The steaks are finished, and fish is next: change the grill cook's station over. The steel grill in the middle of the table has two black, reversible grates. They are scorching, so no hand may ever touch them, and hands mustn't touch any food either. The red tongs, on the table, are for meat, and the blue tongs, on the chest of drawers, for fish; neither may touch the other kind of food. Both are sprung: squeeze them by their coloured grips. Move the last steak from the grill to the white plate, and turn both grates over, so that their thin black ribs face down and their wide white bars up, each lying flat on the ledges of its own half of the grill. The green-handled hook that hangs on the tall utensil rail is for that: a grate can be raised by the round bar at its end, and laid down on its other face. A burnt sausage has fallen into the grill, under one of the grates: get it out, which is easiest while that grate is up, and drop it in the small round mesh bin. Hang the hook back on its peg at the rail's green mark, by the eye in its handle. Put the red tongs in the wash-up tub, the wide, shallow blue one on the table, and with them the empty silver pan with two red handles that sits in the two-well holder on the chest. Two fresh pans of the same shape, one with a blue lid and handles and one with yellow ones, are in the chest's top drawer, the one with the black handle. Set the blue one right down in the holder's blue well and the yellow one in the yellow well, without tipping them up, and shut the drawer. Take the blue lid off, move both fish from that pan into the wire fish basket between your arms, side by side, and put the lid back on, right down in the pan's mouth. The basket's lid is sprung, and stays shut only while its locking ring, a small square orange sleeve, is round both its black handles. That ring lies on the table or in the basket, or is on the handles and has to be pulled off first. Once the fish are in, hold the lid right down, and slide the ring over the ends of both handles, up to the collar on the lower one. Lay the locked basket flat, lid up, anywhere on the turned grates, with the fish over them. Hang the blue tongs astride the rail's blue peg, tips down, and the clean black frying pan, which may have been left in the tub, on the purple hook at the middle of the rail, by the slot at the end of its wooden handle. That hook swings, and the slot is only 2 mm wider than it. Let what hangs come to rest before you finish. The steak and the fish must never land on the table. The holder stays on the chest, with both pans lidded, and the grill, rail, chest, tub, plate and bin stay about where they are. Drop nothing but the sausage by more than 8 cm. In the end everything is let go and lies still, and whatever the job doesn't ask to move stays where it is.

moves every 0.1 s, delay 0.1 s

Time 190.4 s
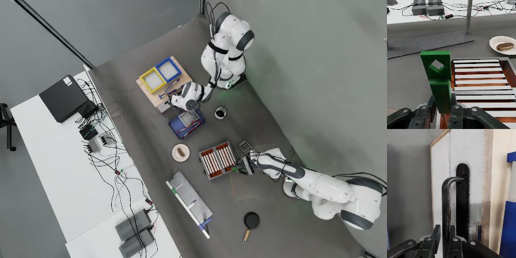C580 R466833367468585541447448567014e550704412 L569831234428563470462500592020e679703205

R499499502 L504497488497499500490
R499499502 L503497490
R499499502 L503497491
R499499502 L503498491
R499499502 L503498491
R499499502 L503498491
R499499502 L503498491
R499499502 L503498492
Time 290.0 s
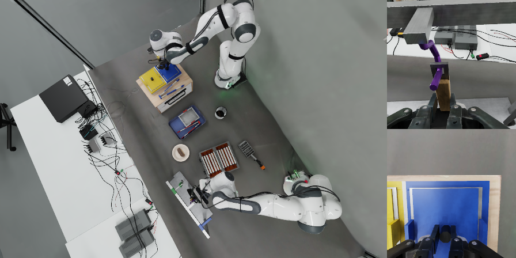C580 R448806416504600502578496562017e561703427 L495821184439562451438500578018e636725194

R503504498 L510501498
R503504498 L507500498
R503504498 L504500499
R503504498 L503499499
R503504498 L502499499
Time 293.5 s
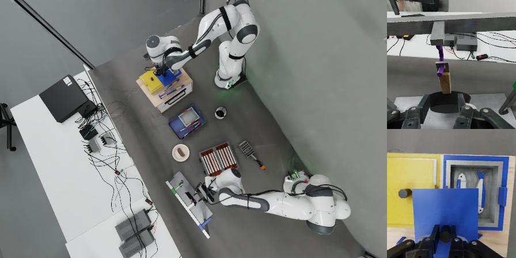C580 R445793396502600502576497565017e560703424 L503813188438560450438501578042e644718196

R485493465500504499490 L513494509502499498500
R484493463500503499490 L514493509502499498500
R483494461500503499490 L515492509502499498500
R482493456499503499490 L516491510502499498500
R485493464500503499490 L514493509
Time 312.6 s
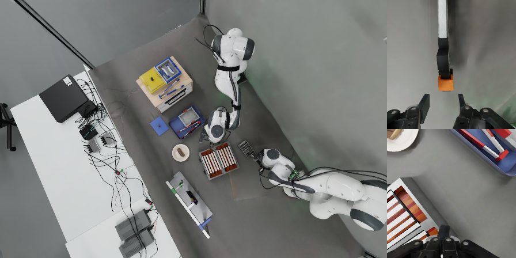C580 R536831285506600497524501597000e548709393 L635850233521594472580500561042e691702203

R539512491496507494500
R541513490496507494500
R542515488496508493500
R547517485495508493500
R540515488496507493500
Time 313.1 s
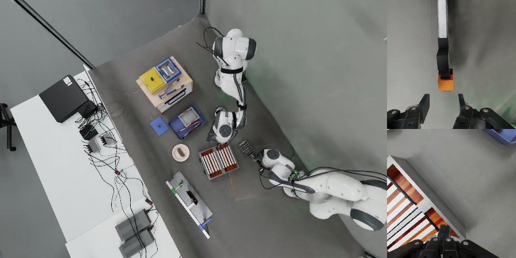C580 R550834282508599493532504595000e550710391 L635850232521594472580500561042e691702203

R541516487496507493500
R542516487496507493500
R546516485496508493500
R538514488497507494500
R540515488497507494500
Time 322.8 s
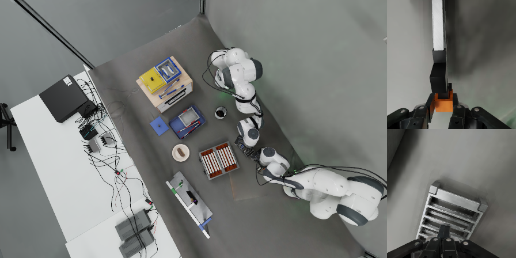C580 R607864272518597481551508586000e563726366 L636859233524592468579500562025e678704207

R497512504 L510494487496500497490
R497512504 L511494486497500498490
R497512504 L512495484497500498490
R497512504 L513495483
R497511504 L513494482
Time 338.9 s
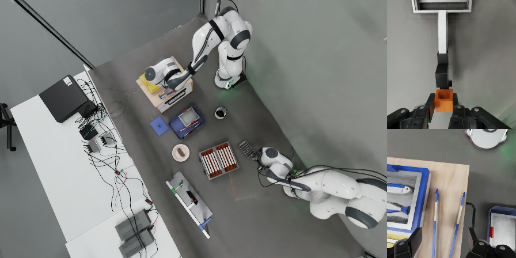C580 R460801382524595522570499429067e548704416 L634853236520594474578501563025e686703205

R498496495498507498500
R501495491497506498500
R503495486496505498500
R504494484496504497500
R504494483495503498500
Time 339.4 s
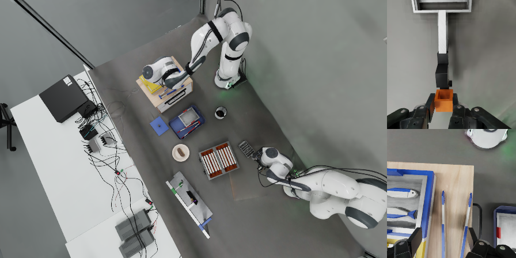C580 R458801385524594524567501426067e548704415 L634853236520594474578501563025e686703205

R505493483495503498500
R505494484495503498500
R505494484495503497500
R505494484495503497500
R505494484495503497500
R504494484495503498500
R504494484495503498500
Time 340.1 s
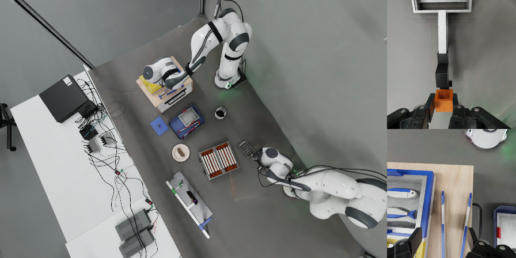C580 R459801384525594523567500426067e548704414 L634853236520594474578501563025e686703205

R503494487496502498500
R503495489496502498500
R504496489496502498500
R503497490496502498500
R503497490497502498500
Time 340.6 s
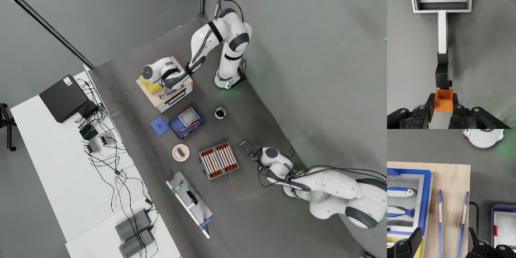C580 R459801383525594522567500425067e548704414 L634853236520594474578501563025e686703205

R503497490497502498500
R503497490497502498500
R503497490497502498500
R503497490497502498500
R503497490497502498500
R502497491497501499500
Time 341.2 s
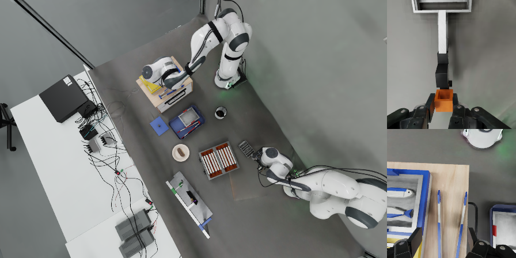C580 R459800383526594521566499425067e548704414 L634853236520594474578501563025e686703205

R502497492497501499500
R502498493
R501498493
R501498494
R499512493498500499495 L497486504
R496526492498499499495 L494472508
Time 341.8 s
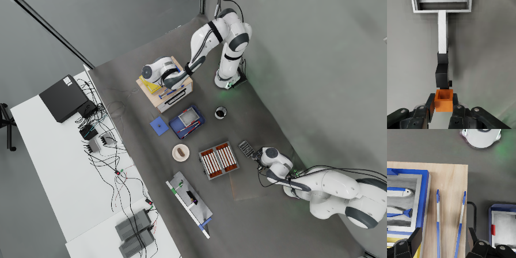C580 R459800382526594521566498425066e546704414 L634853236520594474578501563025e687703205

R495533492498499499495 L490459513
R495537494 L487451519
R496531497 L489455521
R497524499 L489458525504501500490
R498518500 L489461528505501500490
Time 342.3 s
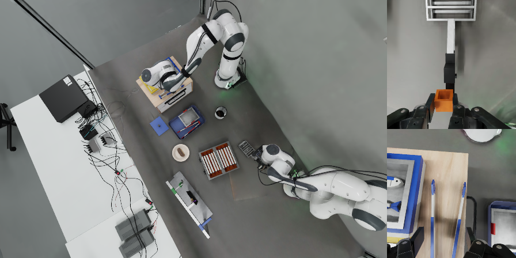C580 R458811380529594518567494426061e541705415 L628838240518594472577504564025e693702203

R499514501502499503500 L489464528506502499490
R500513501502499503500 L487464531507502500490
R500514502503500503500 L485464533508502500490
R500515503503500502500 L485465533508502500490
R499512503503500502500 L483467535508502500490
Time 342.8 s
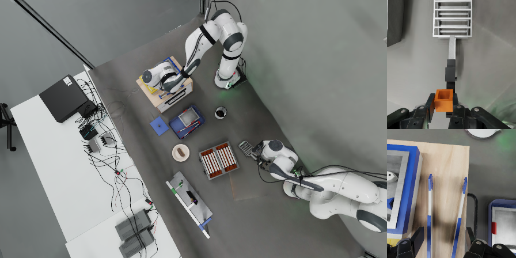C580 R458815379528594517567493426061e540706415 L622825248514596476577505564025e697702202

R499509503503500502500 L482468537508502501490
R498506503503500502500 L484474535508502500490
R498504502503500503500 L482476537508501500490
R498504502503500503500 L480479540509501500490
R499503502504500502500 L482484537508501499490
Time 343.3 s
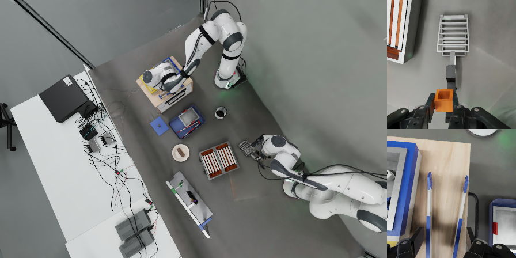C580 R458817379528595516567493426061e540706415 L614814258507598482577506563025e697702202

R499502503504500502500 L479486540508501499490
R499502503504500502500 L476489544508501499490
R500501503504500502500 L479494539507501498490
R500500503503501501500 L476497542507500498490
R501499502503501501500 L473499545508499498490
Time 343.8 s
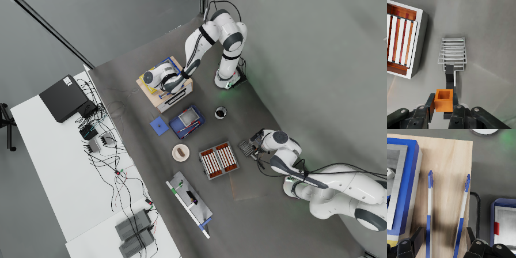C580 R457818380527595518568494427061e540706415 L608807267503599488578505562025e694702203

R500498502503502501500 L468499549508499499490
R500498501503502501500 L465500552508499499490
R500498501503502501500 L463502552506499499490
R500498501503502501500 L462505552505500499490
R500498502502502501500 L460509551503500499490
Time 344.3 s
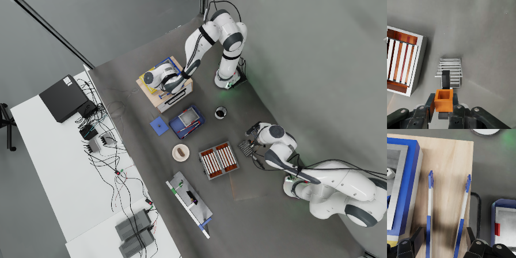C580 R457818380527595518569494427061e540706415 L599804281501600495578502563025e684703207

R500498501502502501500 L458513550
R500498501502502501500 L459516550
R501499500502502500500 L460517549
L462519547
L464521544
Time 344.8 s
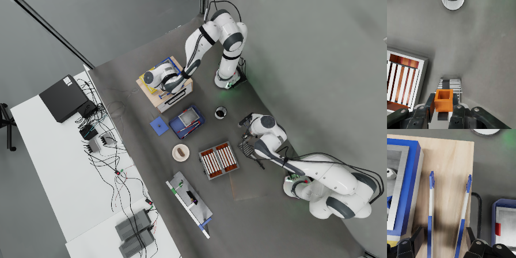C580 R457817380526595518569495427061e540706415 L588805296500600497578502563025e668708213

L466523540
L468525538
L469527536
L470528535
L470528534
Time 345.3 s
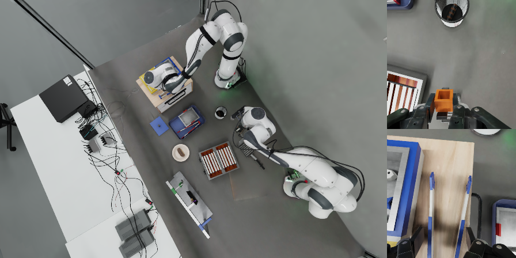C580 R457817380526595518569496427061e541706415 L579810308501600498578501562025e655716220

L470529533
L471529531
L471529530
L465526518
L458523507
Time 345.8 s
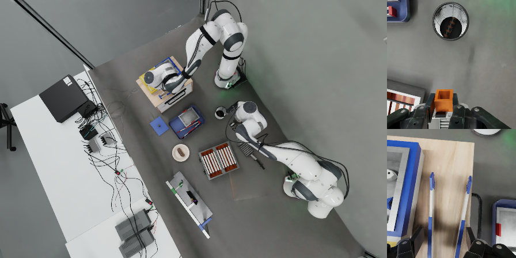C580 R457817380526595518569496427061e541706415 L572816317502600498578500562025e646724226

L452518492
L450514481
L452511476
L464512467498502498490
L476513461497502497490
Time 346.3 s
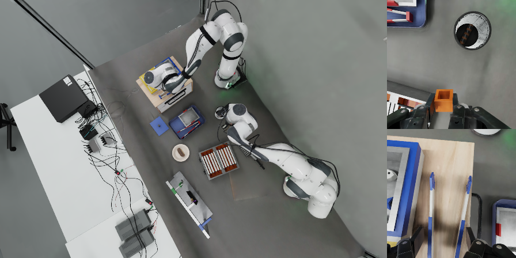C580 R457817380526595518569496427061e541706415 L557816310501600497576501565025e640730227

L487515470497502497490
L503516469496503497490
L518516467496503496490
L528516461495503496490
L524512468496503497490
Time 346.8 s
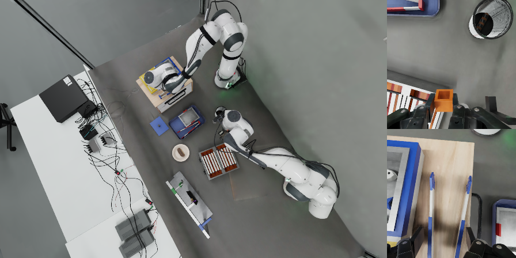C580 R457817380526595518569496427061e541706415 L557819299505600493576501565025e640728224

L526510467497502497490
L528511466498502496490
L532513463498502496490
L526513471500502496490
L527512471500502496490
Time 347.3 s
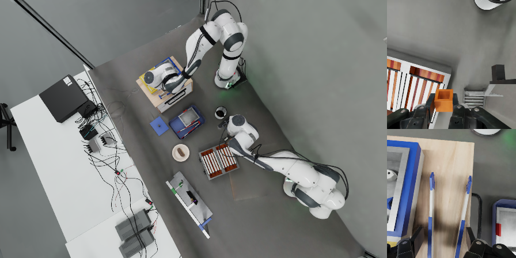C580 R457817380526595518568496427061e541706415 L566820286508599485577504564025e646721219

L529512469500502495490
L532512466500502495490
L526511474501501496490
L527510473501501496490
L529510471501501496490
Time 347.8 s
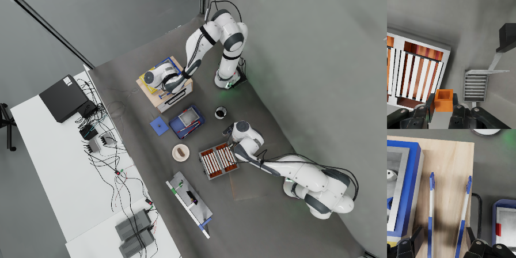C580 R457817380526595518568496427061e541706415 L575822275511597481577504564025e653715214

L532511467500502496490
L525509475501502496490
L526509473501501496490
L528509472501501496490
L529510470501501496490
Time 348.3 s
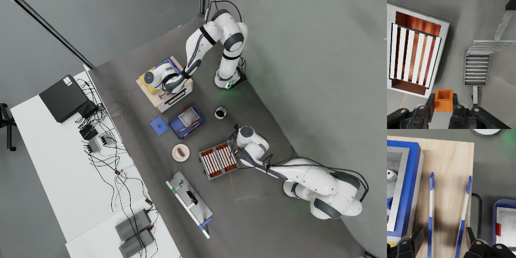C580 R457817380526595518568496427061e541706415 L585823264515596476577504564025e661710211

L525509475502501497490
L522507478502501497490
L519506482502501497490
L517506485502502497490
L515506487503501497490
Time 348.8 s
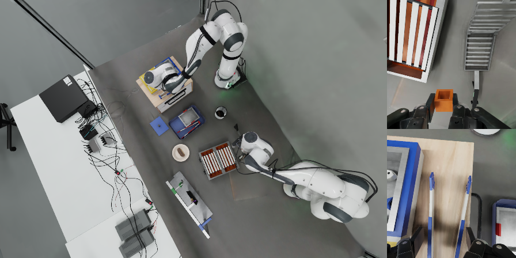C580 R457817380526595518568495427061e541706415 L593825254518595472577504564025e667707209

L513506490503501498490
L510505492504501498490
L508505494504501498490
L507505495504501498490
L507505495504501498490
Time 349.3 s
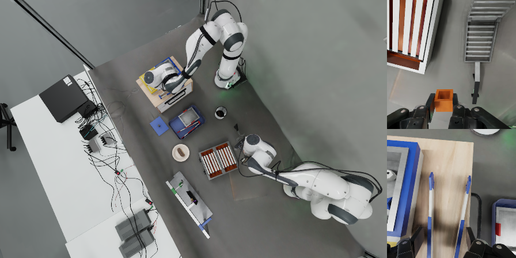C580 R458817380526595518568495427061e541706415 L597825250519594471577504564025e670706208

L507505496504501498490
L505504498504501498490
L503504500505501498490
L502503502505501499490
L501503503505501499490
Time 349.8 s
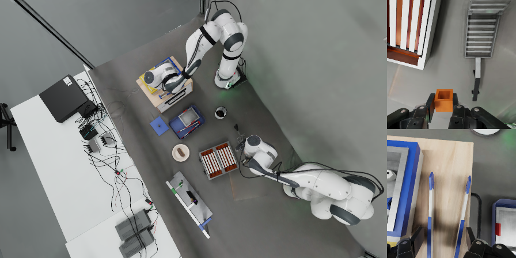C580 R458817380526595518568495427061e541706415 L598826248519593470577504564025e672706208

L501504503505501499490
L500504503505501499490
L500504503505501498490
L500504504505501498490
L500504504505501498490
L500504504505501498490
L500504504505501498490
L500504504505501498490
L499503502504501499490
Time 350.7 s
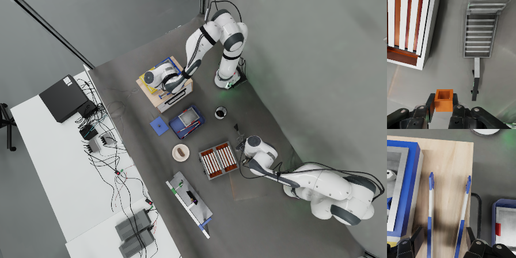C580 R458817380526595518568495427061e541706415 L599826249520594472578502563025e672705207

L499503501
hold
hold
hold
hold
R500500500500500500472 L501503486
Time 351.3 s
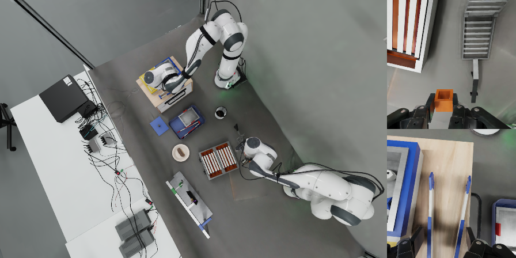C580 R458817380526595518568495427061e541706415 L598827249520594474578501563025e672705207

R500500500500500500472 L501505471
R500500500500500500474 L502507458
R500500500500500500491 L502507451
L503507449
L503507450
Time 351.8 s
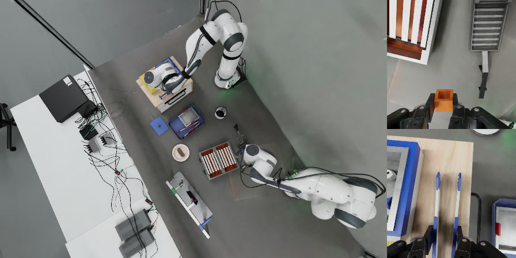C580 R457817380526595518568495427034e541706415 L598830236521594475578499563025e675704205

L503507451
L502507451
L501507451
L500506449498501502490
L500506448497502502490
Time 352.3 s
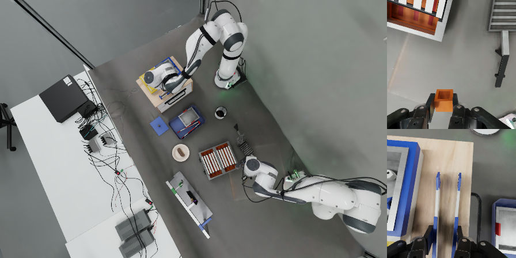C580 R457817380526595518568495427034e541706415 L600833219522595477576498564025e680703202

L499506447497502502490
R500491500 L500506447496502502490
R500482500 L499506447496502501490
R500474501 L500506448496503501490
R501466502 L499506448497503501490
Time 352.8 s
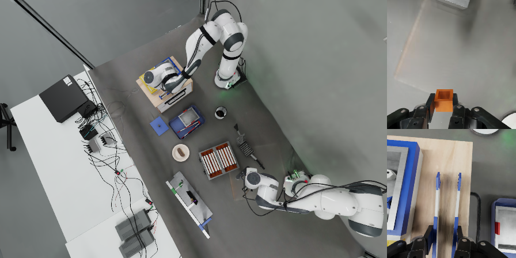C580 R457816380526595517568495426034e541706415 L600837201522595477576498565025e682703199

R502462503 L499507447497503501490
R503460504 L499506447496502501490
R504461505500496501500 L500506447496502501490
R504463506499494500500 L500506448496502501490
R505466507498492500500 L499507449497503501490
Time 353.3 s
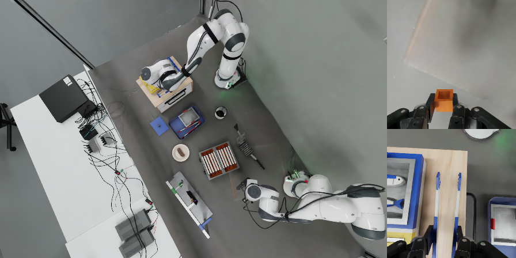C580 R456805379526595517565495424034e544705414 L601840183521595477576499565025e682703196

R505470508496488500500 L499508448497503500490
R505474510494484500500 L499508447497502500490
R506477511493480500500 L499509448497502499490
R507480513491476499500 L498511448497502499490
R508483515490474500500 L497514448497502499490
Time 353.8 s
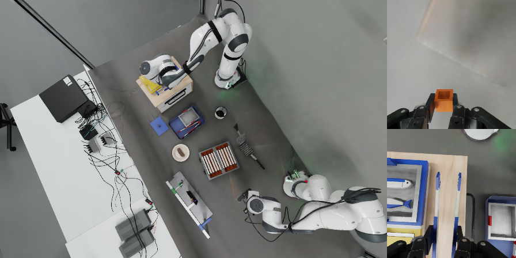C580 R455798381524596513568493427034e548704414 L602841165519595477576500565025e681703194

R509487516490472500500 L496516448497502498490
R509488518488470501500 L496515462497502498490
R509489518486467502500 L494512475497503497490
R509489519485465503500 L492508486497503497490
R509488520485465504500 L491506491496503498490
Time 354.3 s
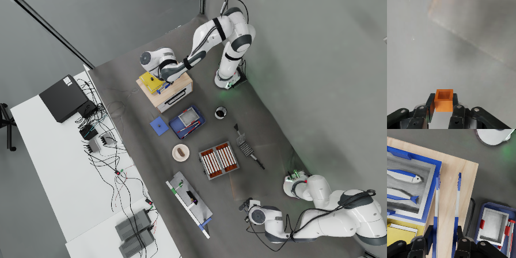C580 R455795385522597504582483445034e554704414 L604844154519596478576500565025e680703191

R509488520485465505500 L490505492496503498490
R509489519485464505500 L491505492496502498490
R509489518484464505500 L491505493497502498490
R508490517484464506500 L491505493497502498490
R507490517484464506500 L491505493497502498490
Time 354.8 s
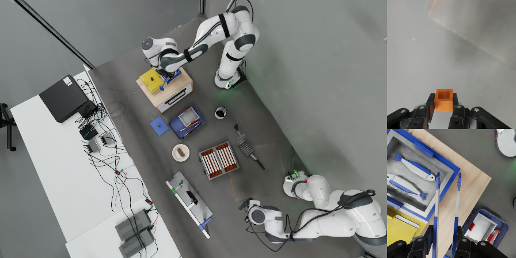C580 R456792391520598491594478474034e559703416 L603844154519596477576500565025e679703191

R507490516484464506500 L492505493497502498490
R508490515484464506500 L492505493497502498490
R509489515484464506500 L492505494497502498490
R510489515484465506500 L493505494497501498490
R511488514484465506500 L494505495497501498490
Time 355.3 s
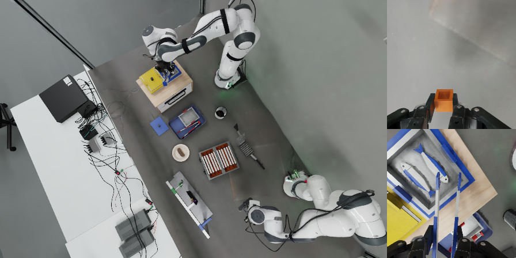C580 R455790397521596479598480506034e560703418 L603844153519595476577500564025e678703191

R510488514484464506500 L494504495497501498490
R509487513484464506500 L494504495497501498490
R506488508487471505500 L494503495497501498490
R504488507488472505500 L495503496497501498490
R502489506488473505500 L495504496497501498490
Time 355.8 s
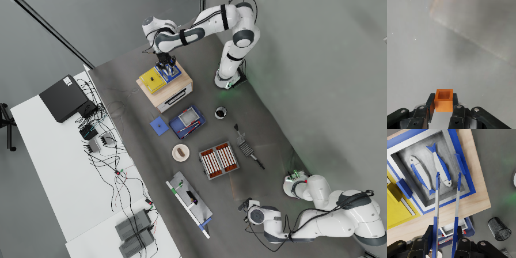C580 R458787402524592470594486532034e560703421 L602844153519595476577500564025e678703191

R501490506488472505500 L495504496
R499491507487473505500 L495504496
R498491508487473505500 L495504496
R498491508487473505500 L495503496
R498492506489476504500 L496503497
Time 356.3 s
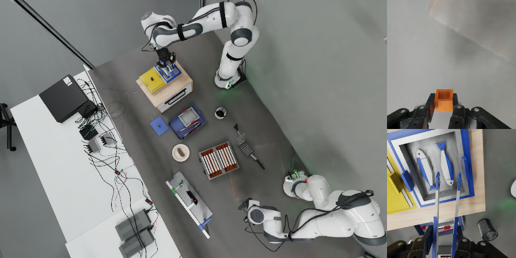C580 R459785404528589465587492549034e558703422 L602844152519595475578501562025e677703191

R498494503491480504500 L497503499
R498495501493483504500 L498501500
R499495500495485504500
R500494500495486504500
R500494500495486505500
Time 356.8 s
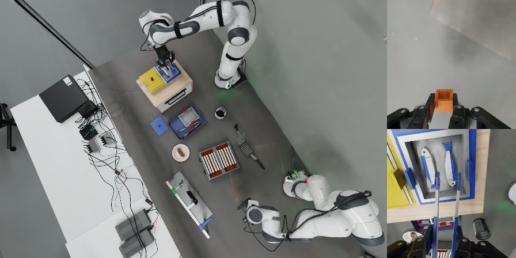C580 R458785405530588463584494554034e555703423 L601845152520595475578500562025e676704190

R500494501495487505500
R500495501495487505500
R500495501495487505500
R501495501495487505500
R501495501495487505500
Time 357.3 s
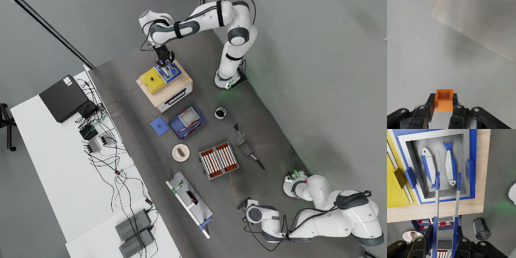C580 R458785405530588463584494554034e555703423 L601845152520594474578501563025e675704190

R501495501495487505500
R501495501495487505500
R501495501495487505500
R501495501496488504500
R500496501497489504500
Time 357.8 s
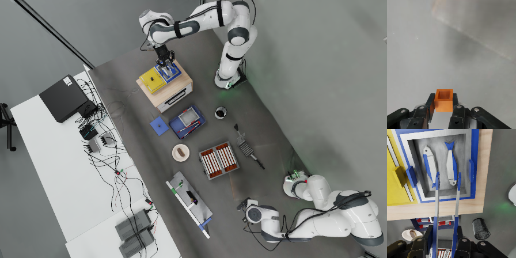C580 R458784405531588463582496557034e555703423 L601845152521594474578501563025e675704190

R500498500497491503500
R500499500498492503500
R500500501498492503500
R500500501498492503500
R500500501498493502500
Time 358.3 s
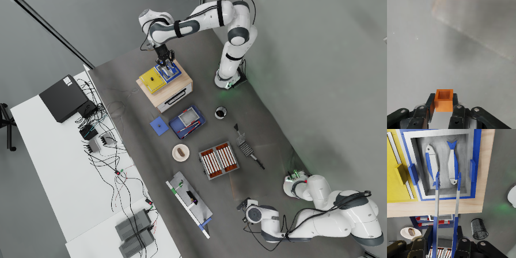C580 R458784405531588463581497559034e555703423 L601845152521594474578501563025e675704190

R500500501498493502500
R500500501498493502500
R499500501498493503500
R499500500498493503500
R499500500498493503500
R503508504498490505500
R507515507498487508500
R507515508499488508500
R509520508500488508500
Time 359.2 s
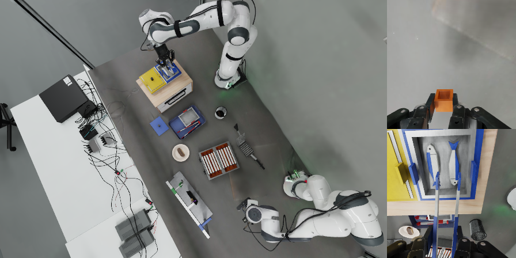C580 R458785406531588463578499562034e555703423 L601845152521594474578501563025e675704190

R510520508500489508500
R511517508501489508500
R510516507501490508500
R510514507502492507500
R509512506502492506500
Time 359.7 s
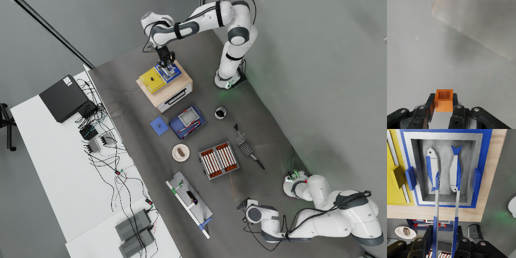C580 R459790407530588463576502565034e555703423 L601845152521594474578501563025e675704190

R509512506502492506500
R508513506502492506500
R508514506502492506500
R508511506502493505500
R508508506502493505500
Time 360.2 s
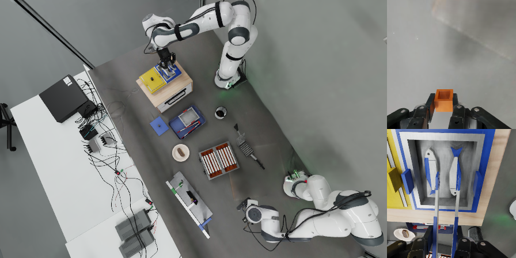C580 R459794406529588463576502565034e556703423 L601845152521594474578501563025e675704190

R507505506502493505500
R506504506501492505500
R506504506501492505500
R506504506502492505500
R506504506502493505500
R506504506502493505500
R506504506502493505500
R506504506502493505500
R506504506502493505500
R507504506502493505500
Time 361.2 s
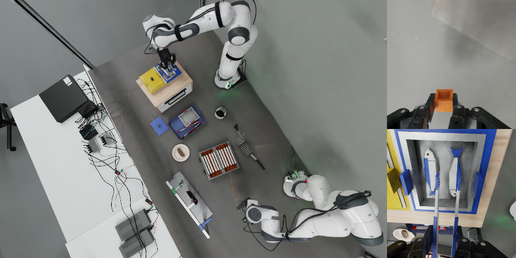C580 R459795407529588463575504567034e556703423 L601845152521594474578501563025e675704190

R507502506502495504500
R505501504501497502500
R503500503
R501501503
R501501503
